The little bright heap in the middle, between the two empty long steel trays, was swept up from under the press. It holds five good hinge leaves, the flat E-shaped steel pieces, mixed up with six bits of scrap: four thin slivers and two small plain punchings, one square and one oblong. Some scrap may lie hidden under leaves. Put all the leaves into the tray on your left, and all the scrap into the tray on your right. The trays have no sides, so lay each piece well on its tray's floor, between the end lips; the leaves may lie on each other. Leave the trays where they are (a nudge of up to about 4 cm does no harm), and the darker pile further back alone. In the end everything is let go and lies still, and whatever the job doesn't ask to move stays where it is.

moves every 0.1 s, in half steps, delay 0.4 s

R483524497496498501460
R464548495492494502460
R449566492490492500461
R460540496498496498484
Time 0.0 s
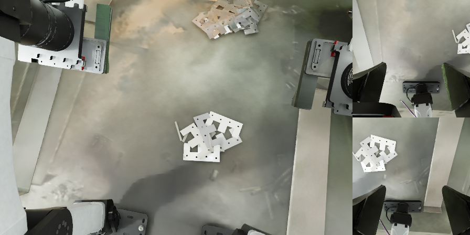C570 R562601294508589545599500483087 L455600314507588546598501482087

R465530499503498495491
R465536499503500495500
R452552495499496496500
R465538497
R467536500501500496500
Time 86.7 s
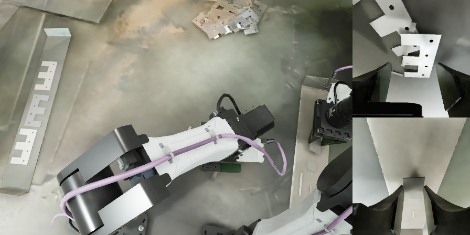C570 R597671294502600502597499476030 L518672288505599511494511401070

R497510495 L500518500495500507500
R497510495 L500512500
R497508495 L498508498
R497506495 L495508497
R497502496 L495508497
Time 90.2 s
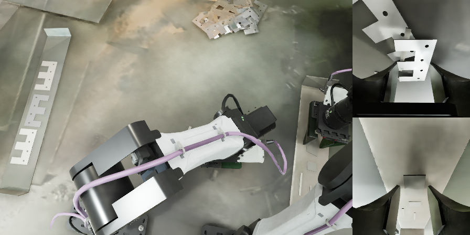C570 R596673293499600499597501475042 L518674288501600508495508400048

R447428500512458498500 L400414491500460498490
R454452495508466500500 L413442481495470503490
R446470486505468503500 L405458472491472506490
R442478485505466505500 L403464474491472506490
R430476487507462505500 L389462475493466504490
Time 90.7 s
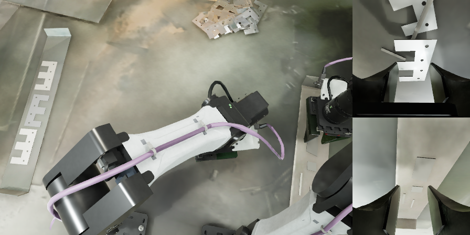C570 R592663294499600500600501492042 L511665291503599511511511401048

R444474493509470502500 L412462477494472501490
R444476495511470502494 L416464476496474501490
R443482491509468502494 L411470475494474501490
R433484491509464504500 L395472474494468501490
R446484496511470504500 L415472474494474501490
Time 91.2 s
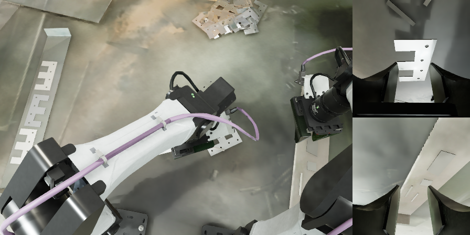C570 R582659293499600500599501511042 L495661292499599511530510405048

R446486496513470504500 L419474471494478501490
R444488495513470502500 L417476472494478501490
R434490497513464502500 L400478471494474499490
R448490504515470501500 L421478471494482499490
R452492505515470501500 L424480468494484499490
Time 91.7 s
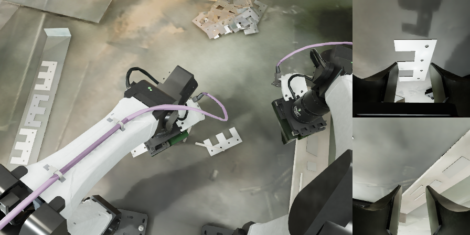C570 R572657292498600501596502528037 L480659293498599511548511413048

R450494504516470501500 L422482469494484499490
R440496504516466501500 L410484469493478497490
R451494508517472503500 L431482469493484497490
R453496509519472502500 L436484468493486495490
R449498508519470502500 L433486469495484495490
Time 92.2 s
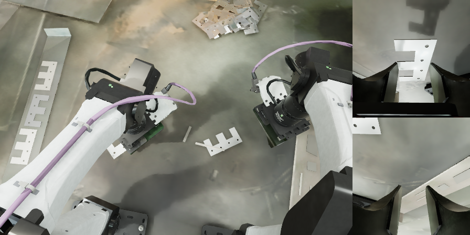C570 R562656291497600501589502545037 L464658293495599511563511423048

R438500506519464502500 L418486469495478495490
R451496510517470503500 L441486471497486495490
R453498509517472503500 L446486476499488494490
R449500508517470503500 L443488479498486492490
R438502504519466502500 L427490484500480492490
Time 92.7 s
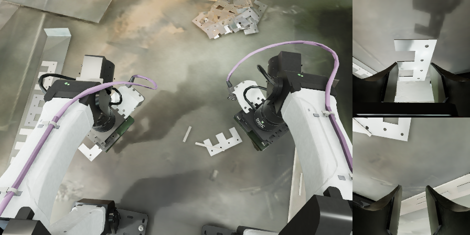C570 R551656289497600503580501560037 L447658293492599509577512437048

R451500508519472502500 L449490490500486492490
R453500509519472502500 L449490502505488493490
R451502510519472502500 L443486511509486494490
R440504508519466502500 L425486513511478494490
R453502509516472501500 L442484514511484494490
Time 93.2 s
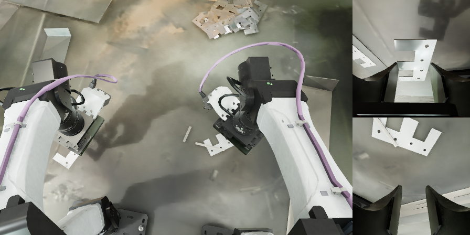C570 R541657289496600505567499574037 L431659288491599505587511452048

R455502511518472500500 L442486516511486496490
R453504511518472500500 L438488516511484496490
R447506509518468500500 L428490516511478496490
R457502511518474500500 L440488514511482496490
R465502511518476500500 L450486516513486495490
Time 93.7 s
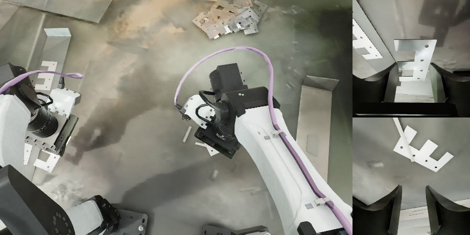C570 R531658288495600507553497585037 L417661287490600503594510466048

R472504512518480500500 L460486516511490496490
R474504511518480500500 L462488516511490496490
R478502513516482501500 L468488514511492496490
R482502514516484501500 L474486513511494496490
R487500515516488501500 L478484515509494496490
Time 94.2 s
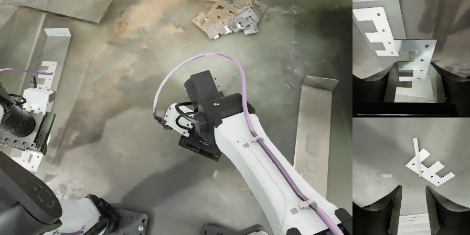C570 R521660287493599508539495592037 L404662287490599503598510481048

R488502513516488501500 L482482514509496496490
R490502512514488499500 L484482513509496496490
R490502512514488499500 L486482511509496496490
R488500513515488501500 L484484511509494496490
R492500512515490501500 L488484513509496496490
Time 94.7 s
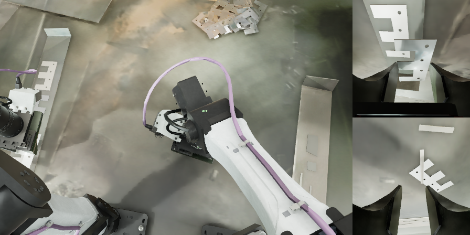C570 R517661287493599509531494595037 L397664288490599503599510488048

R496500513513492502500 L495482513509498496490
R498500513512494500500 L500480512509500496490
R498500513512496500500 L502480512509500496490
R498500513512496500500 L502480512509500496490
R498500513513496502500 L502480512509500496490
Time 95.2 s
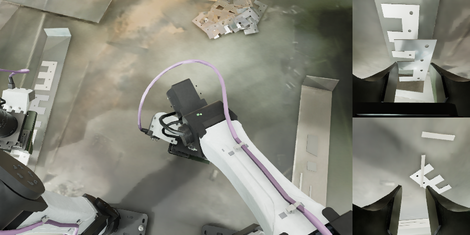C570 R515662287493599510527492596037 L394664288490599503599511491048

R500498510511496502500 L504482509507500496490
R500494508509498502500 L507486503
R498492509506498501500 L510490498
R499496504 L509492494
L505492493
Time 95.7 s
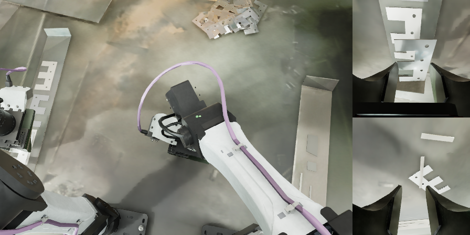C570 R515662287493599512526490596037 L393663289490599506599511491048

L503492495
L500492498
L498492500
L498494500
hold
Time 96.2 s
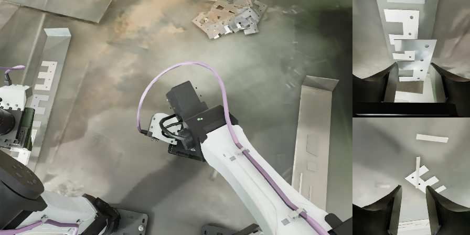C570 R515662288493599515525487596037 L394663289492599507599508492048

hold
hold
hold
R497508505493500497491 L495506505497500496490
R494514509487500495491 L490512510495500495490
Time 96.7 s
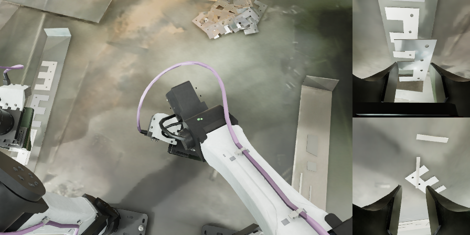C570 R515662288492599515525487596037 L394662289492599507599509492048

R491536514482500493495 L485530515492500491490
R489548516482498491500 L489552515487500486490
R492542510484498493500 L497560505485500485490
R489534518489498496500 L499558504487500486490
R485526527493500497500 L497550505489500488490
R485522527493500497500 L495544507490500490490
R490516520 L500538502492500491490
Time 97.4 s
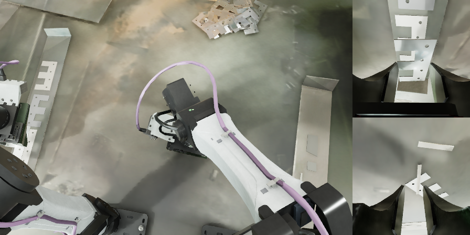C570 R515666289496600509524493597028 L391662292492599507599509492048

R493508514 L504532499493500493490
R494504511 L505526497493500493490
R494504509 L505526497493500493490
R494504509 L505534497492500491490
R495504507 L505542497490500490490
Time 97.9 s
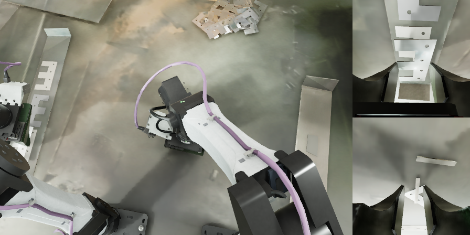C570 R514672291499600502524498597028 L390668294496600503600504491048

L505538497490500492490
R500508500 L504524499495500495514
R500512498496500499500 L502516500497500496513
R500518500493500497500 L502514502497500496510
R498520502493500497500 L502514502
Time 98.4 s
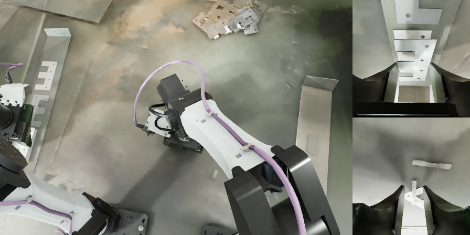C570 R513672293499600502524498597028 L390670293499600501600501491048

R498512502 L502514500
R498508500 L504514499
R500508498 L504510499
R500508498 L504506499
R500508498
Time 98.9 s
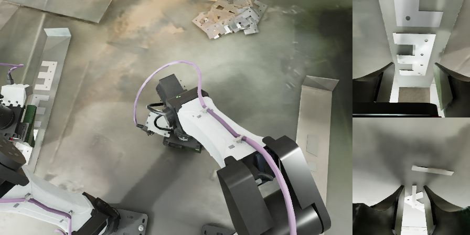C570 R513674293501600499524501597028 L390671294499600500600501491060

R500508498
R500508498
R500508498
R500508498
R500508498498500500494
R500508498498500500494
R500508498498500500489
R501506496498500500489
R500506492496500501489
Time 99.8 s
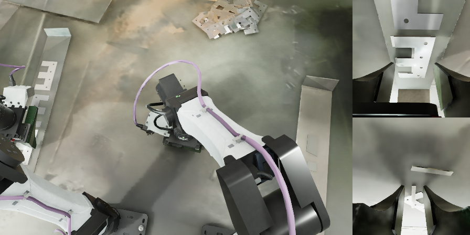C570 R513674293501600499524501597027 L390673293501600499600499491060

R500506488495502503492
R500506488495502503493
R499506486495502503495
R499506484493502504495
R499506484493502504495
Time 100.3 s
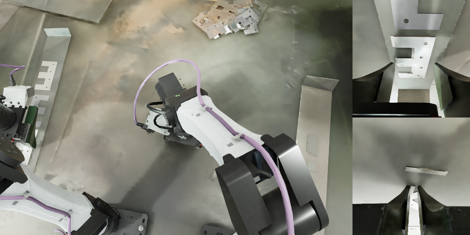C570 R513674294502600501523499597010 L390673293501600499600499491060

R499506484493502504500
R499506484493502504504
R499506484493502504500
R499506484493502504500
R499506484493502504500
R499506484493502504500
R499506484493502504500
R499506484493502504500
R499506484493502504500
R499506484493502504500
R499506484493502504500
R499492484493502504500 L500486500
R499476484493504504500 L500472500
R512446489495520503500 L520444500500508500500
R523414493495534503500 L539418502500516500500
R542408504498542500500 L562410504504520501500
R560414504500546500500 L577412507507524503500
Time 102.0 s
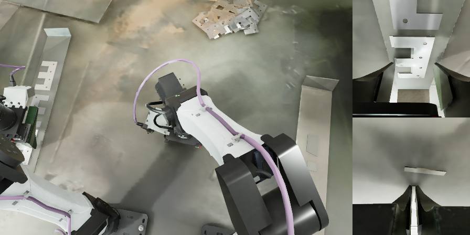C570 R513674295502600501523498597005 L390673293501600498600499491060

R571424498500544500500 L590430500504524501500
R575434497500542500500 L598454491500524498500
R574438502502542500500 L600468490497522496500
R573442506502540502500 L598470491500520498500
R549450500504530501500 L566472493502510500500
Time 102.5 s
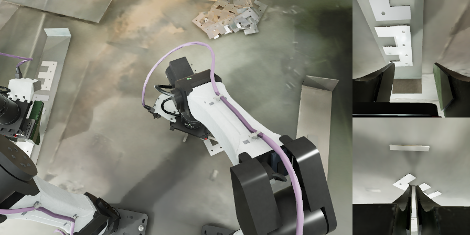C570 R518666297502600499540500592005 L399663294500600500598500483060

R549454502504528501500 L566472493502508500517
R554458504502530500500 L572476492502508500517
R567458509504536499500 L590478490502514500511
R554464506502530500500 L567478491502510500500
R553474500500530500500 L566478491504508499500
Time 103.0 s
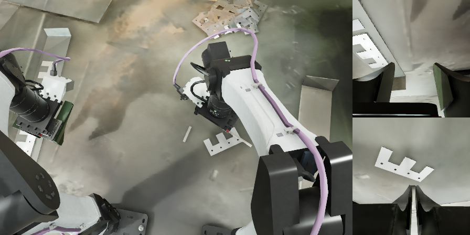C570 R532662300501600498560501580005 L416659294502600499594498467063

R555478501498530500500 L570480492502508500500
R566480505498536500500 L590482490502512500500
R577480507498540500500 L596482493504514499500
R575482507498540500500 L594482489504512499500
R571482506498540500500 L592484490502510500500
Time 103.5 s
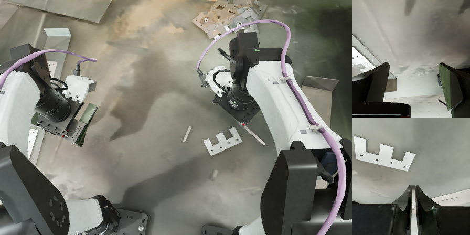C570 R543659303501600501572499569005 L430658294502600500591498458077

R545482501498528500500 L561486490
R547482499498530500500 L561486490502504500500
R551482500498532500500 L567488489502506500500
R564484506498538500500 L584486489504512499500
R551484500498530500500 L559486490504506499500
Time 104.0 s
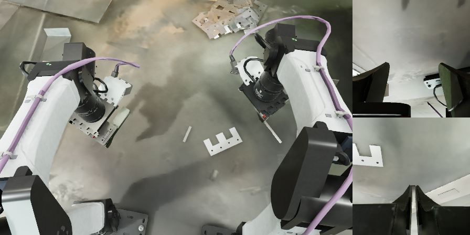C570 R557659307501600501586498551005 L448657295502600500583498445077

R551486498498530500500 L558488493506504499500
R553486500498532500500 L565488497506506499500
R564486506498536500500 L586490499506512499500
R549486498498530500500 L562490504508506498500
R548486496496532503500 L562490512508504498500
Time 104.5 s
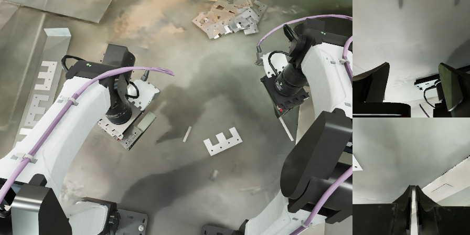C570 R569659310502600502594498535005 L462657294503600499578497437077

R550486496496534503500 L573490520510506498500
R562488506498538502500 L592492522512512498500
R546488495498530502500 L572490524511508496500
R546490493496532503500 L568490525511506496500
R546490497496532503500 L576492526511506496500
